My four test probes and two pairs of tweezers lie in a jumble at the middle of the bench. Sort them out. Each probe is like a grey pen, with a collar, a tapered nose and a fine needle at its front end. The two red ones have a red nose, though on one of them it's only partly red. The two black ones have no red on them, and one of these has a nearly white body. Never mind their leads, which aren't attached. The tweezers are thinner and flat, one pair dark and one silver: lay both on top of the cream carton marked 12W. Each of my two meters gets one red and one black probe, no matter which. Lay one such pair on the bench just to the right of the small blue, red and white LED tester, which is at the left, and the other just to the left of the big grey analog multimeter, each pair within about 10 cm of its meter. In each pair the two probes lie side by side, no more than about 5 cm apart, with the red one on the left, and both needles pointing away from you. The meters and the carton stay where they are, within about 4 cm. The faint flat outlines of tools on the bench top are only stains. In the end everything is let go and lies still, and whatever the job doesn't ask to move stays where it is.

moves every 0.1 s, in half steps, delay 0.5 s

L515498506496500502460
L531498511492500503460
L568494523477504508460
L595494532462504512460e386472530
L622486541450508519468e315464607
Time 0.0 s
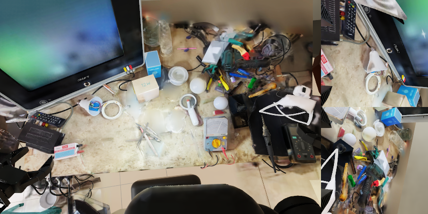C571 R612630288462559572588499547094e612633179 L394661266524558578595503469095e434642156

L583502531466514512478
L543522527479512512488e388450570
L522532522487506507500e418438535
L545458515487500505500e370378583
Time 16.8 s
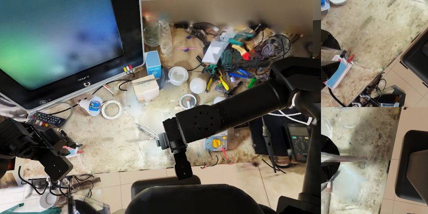C571 R515681272499600503401499483011e592588284 L416663265501600500432501427019e378590190

R500526496
R500512498
R500504500
hold
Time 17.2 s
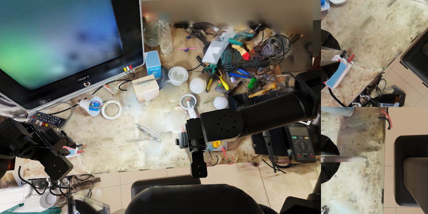C571 R526691271499600500400499490011e604591279 L416663265501600500432501427019e378590190

hold
hold
hold
hold
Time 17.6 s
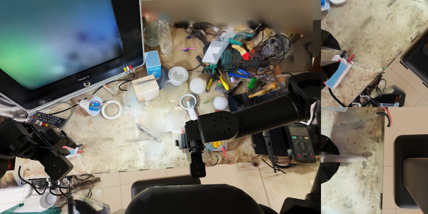C571 R526694271500600500400500490011e603593279 L416663265501600500432501427019e378589191

hold
R500500498500500500514 L516500504500510500500
R500500498500500500509 L531500507500520500500
R500486500500500500507 L561502513500550500500
R500472500 L583504517500574500500
R500432502 L586506519500588500500
R500398502 L580508519500594500500
R524382517 L574510518500596500500
R557384528 L570510520500598500500
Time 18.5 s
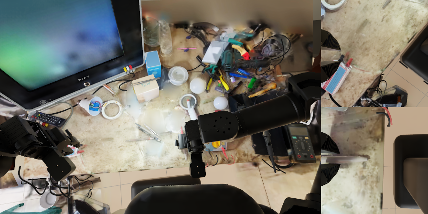C571 R526694270500600499400500490019e603591279 L423663267501600500420501440019e378589199

R586416539 L568510519500598502500
R602444545 L568512519500598500500
R581472535 L568514519500596500500
R554486526 L566514519502596500500
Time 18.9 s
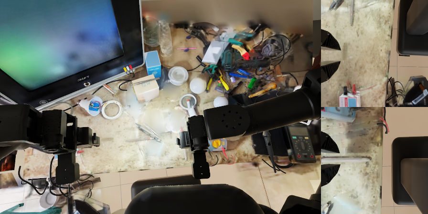C571 R529676270500600498401500490019e610585274 L441664270502600500400502505019e381586223

R525494509 L573518518500598498500e585536586
R510498505 L575520516500596496500e577502569
L579522517502596496500
L584526519504612498500e560422541
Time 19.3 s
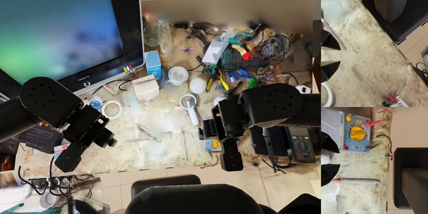C571 R546663278499600500401499490019e624578262 L455666274501600499429502570019e393586248

L604534521504626498500e579398547
L613540518502640502500e597390549
L586540505501624508500e592414542
L553540496499600512500e579438533
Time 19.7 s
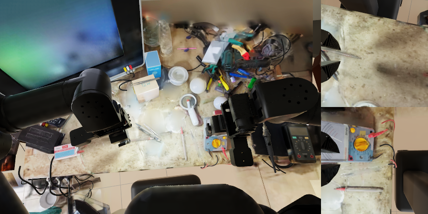C571 R549663279499600500400499490019e627578257 L468671277503600498477503597019e407587263

L513528491499554512500e544468517
L492510501501510506500
L496500504
hold
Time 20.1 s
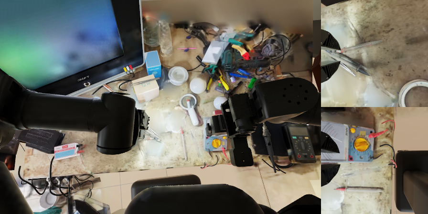C571 R549663279500600500400500490019e627578257 L486676283508600500532497595019e416578268

hold
hold
L500520504
L502540504
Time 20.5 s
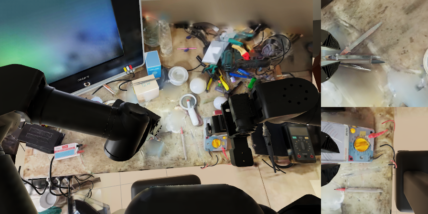C571 R549663279500600500400500490019e627578257 L488680281502600498553500584019e423573272

L500554500498500502500
L500558498
L498544500
L496530498
L500514500
L500508500
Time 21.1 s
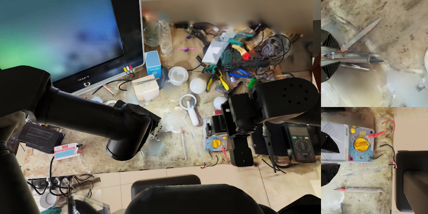C571 R549663279500600500400500490019e627578257 L489686282502600499554500584019e425576272

L498504500
L498504502
hold
hold
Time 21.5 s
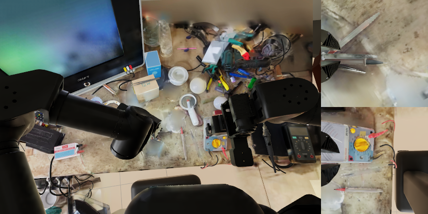C571 R549663279500600500400500490019e627578257 L489692282502600498554501584019e426580274

hold
hold
L500502502500500500481
L500502500500500500481
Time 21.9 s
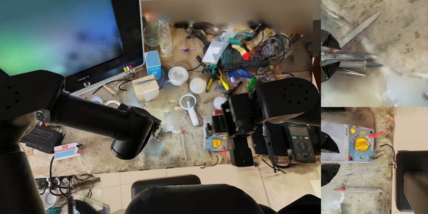C571 R549663279500600500400500490019e627578257 L489692282502600498554501584019e426580274

L500502500500500500487
L500502500500500500492
L500492500500500500492
L500484500500500500492
L500458498
L500438500
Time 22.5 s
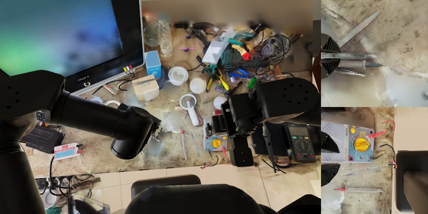C571 R549663279500600500400500490019e627578257 L488692282502600498554501584009e426580274

L502442504
L502456502
L500476498
L500490500
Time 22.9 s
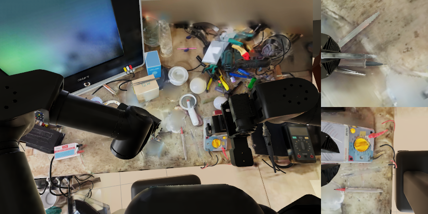C571 R549663279500600500400500490019e627578257 L488689281502600497554501584009e426578273

hold
hold
hold
hold
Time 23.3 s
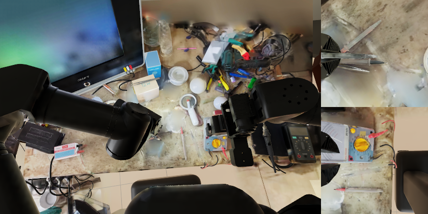C571 R549663279500600500400500490019e627578257 L489680282502600498554500584009e424573272

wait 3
R500500500500500500508 L486500497500488502492
R500500500500500500508 L473500493500476502492
R486500502500508500506 L455500485498450500492
R469500505500516500500 L440500479496426500492
R439502506500536500500 L440500479494412501492
R417504509500556500500 L446502482494406501492e458548475
R411506504498564500500 L450502482494402499492e457484471
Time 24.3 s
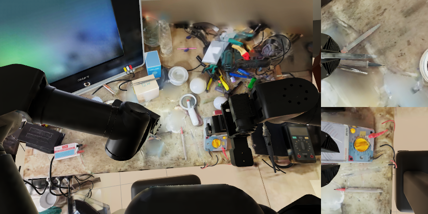C571 R549663279500600500400500490024e626578259 L485680281501600498546501589009e421576271

R444506498498542500500 L458498499498428504492e470460481
R444506500500542502500 L443498502497414508492e455462467
R458506501500538502500 L461500506499446506492
R446508500500544500500 L454506499499442506492
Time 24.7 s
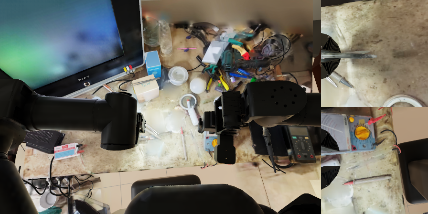C571 R536663282500600501403500525026e619578267 L473680276502600495487506599009e411586266

R460508500498538500500 L474502495500458502492
R442508500498550502500 L455506491497444506492
R429514508500578502500 L449504488497418508492
R409514504498584504500 L429508482495402510492
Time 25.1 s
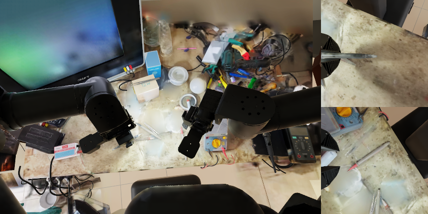C571 R527664283500600501414499550026e608580276 L465680275502600493447506584009e405583261

R440514498498552502500e392470529 L457504487496444504492
R434510513502572500500e373452524 L450506482496446504492
R412512513502596498500e355444519 L428508480497420508492
R390520510500620498500e344430509 L408532472497442506492
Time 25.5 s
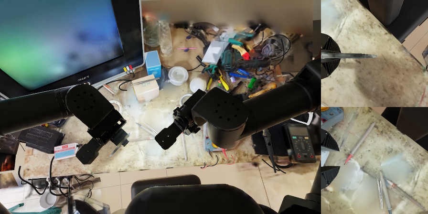C571 R517666285501600501443499582026e594585284 L458680274502600493413505550009e396582253

R366524512500644498500e337432503 L413548468498482502492
R349530524504658496500e337456497 L446554482
R338538545509670493500e342486491 L481552492
R358536563511658487500e362508489 L498540496
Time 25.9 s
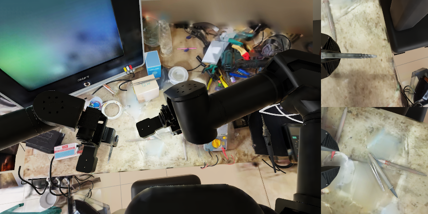C571 R509671286499600500465500594026e578586288 L445681271502600492400501499009e386584238

R387536574512636481500e387526488 L496528496
R432528573512602479500e419524489 L498514500
R471520549508560483500e452518493 L498506500
R496510516503516494500 L498504500
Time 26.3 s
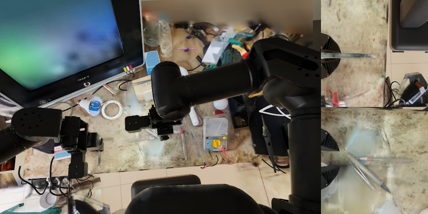C571 R496677280494600492498507600026e564583289 L434690267502600491400501491009e381588227

L498504500
L498504500
L498504500
hold
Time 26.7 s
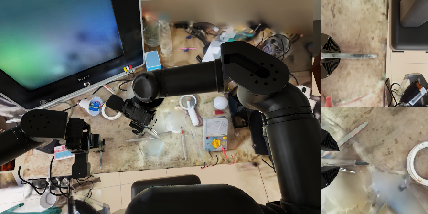C571 R482682289500600500554500584026e552584288 L434693267502600491400501491009e381589229

hold
hold
hold
R500520498 L498500500500500500514
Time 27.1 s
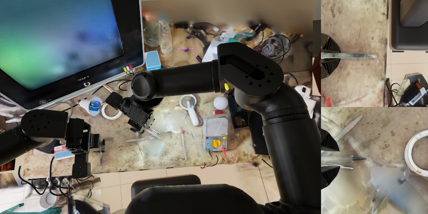C571 R482682289500600501555499584026e550585288 L434694267502600491400501491009e381589229

R502540496 L498500500500500500511
R503552494 L500486500500500500509
R500554496e501558494 L500472500
R498542496e503552494 L494432499
R499528494 L486400500504500500500
R498510502 L445410502514500500500
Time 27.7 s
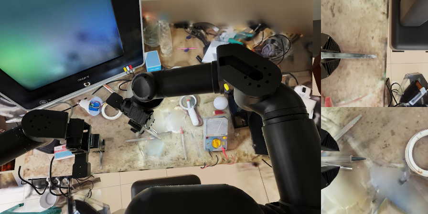C571 R482686289500600501555499584026e550588288 L434694267501600491400501491016e381589228

L408432498518500500500
Re504522496 L418460495514498501500
Re506526497 L445478502510498501500
L476490501
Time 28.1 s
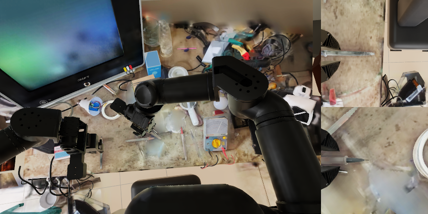C571 R482694288500600501555499584026e550596287 L432682266501600490400500490018e380588221

L492494503
L500496502
hold
hold
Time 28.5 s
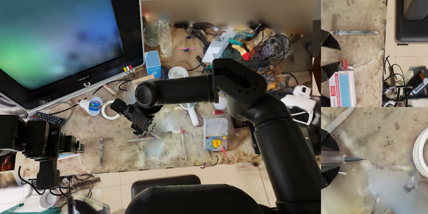C571 R482695288500600500555499584026e551598287 L417673264500600499400500491018e377588207

hold
hold
hold
hold
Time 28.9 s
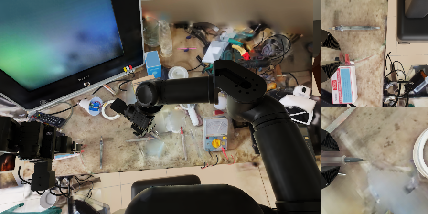C571 R482695288500600500555499584026e551600286 L416673265500600500400500490018e377589205

R498500500498500500474
R498500500498500500474
R500500500500500500482
R502500500500500500489
R502500500500500500489
R500500500500500500489
R500492500
R500484500
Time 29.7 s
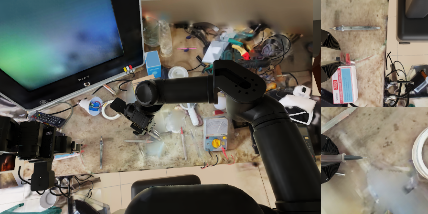C571 R482695288500600500555500584012e551600286 L416673265500600500400500490018e377589205

R500458500
R500438500
R498444504e513482505
R500458504e510492503
R498480496
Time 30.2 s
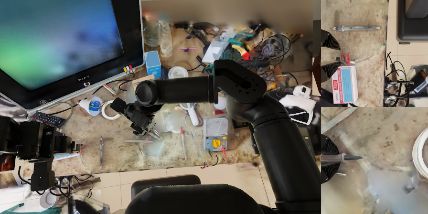C571 R482694288500600499555500583012e551598287 L416673265500600500400500490018e377589205

R498492498
hold
hold
R517496496500506500490 L518500504500510500509
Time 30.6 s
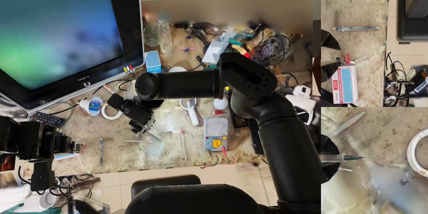C571 R482683289500600500555500583012e553595288 L416673265500600500400500490018e377589205

R535496494500514500490 L536500506500518500509
R572496486500536500490 L567502511498544500507
R599496474500556500490 L591506516498564500500
R618500464498568500490 L599506517500582502500
R617500458498576500490 L597508516500590502500
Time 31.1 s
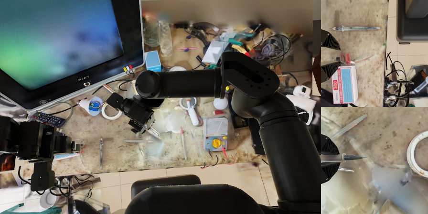C571 R483682288500600499556500583012e558595288 L417673265501600500400501492020e377588209

R623502457498574500490e644494453 L597510516500594502500
R626504455498568502490e635484440 L595512516500594500500
R614522466498538500490 L597516514498592500500
R596542468498512500490 L599518515500592500500
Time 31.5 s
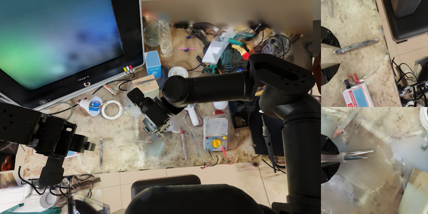C571 R501681286500600501584499555012e580596286 L434673268501600500406501534027e382583226

R552552480 L601524515500584500500e595500589
R515552488 L603530511498576500500e598486577
R498538496 L571526510500552502500
R500526496 L546520503500528500500
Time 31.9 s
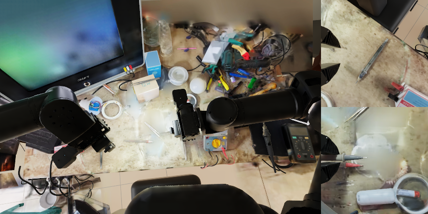C571 R529684279500600501599500512012e606597276 L455676273499600500456500590027e398580254

R500514498e495494506 L522512500498512500500
R500506498e498492504 L508506499e513486505
Le506486503
hold
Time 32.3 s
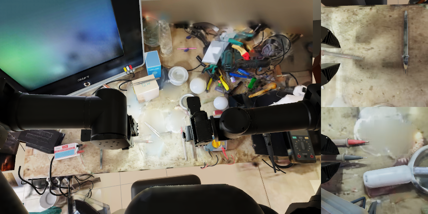C571 R533692277500600500599500511012e612598272 L472680276499600500499500600027e412580266

hold
hold
R500500500500502500514 L500522500
R500500500500500500508 L500540500
